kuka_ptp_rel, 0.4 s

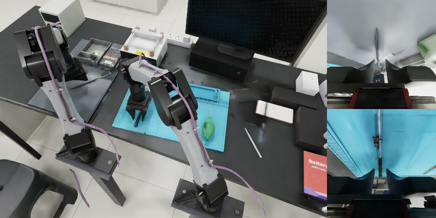R joints 54 135 109 -65 0 47, 222 131 16, -2 -2 -100, 13 -99 2, 37. L joints 40 110 78 -53 0 -101, 310 447 51, 6 4 -100, 62 78 7, 33. Camera -199 -146 783, 53 21 -82, 36 -93 0

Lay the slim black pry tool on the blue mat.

R: PTP_REL {A1 -0.21, A2 -2.84, A3 -0.02, A4 -0.07, A5 -0.18, A6 -0.20}
R: GRIP(38.0)
L: GRIP(33.7)
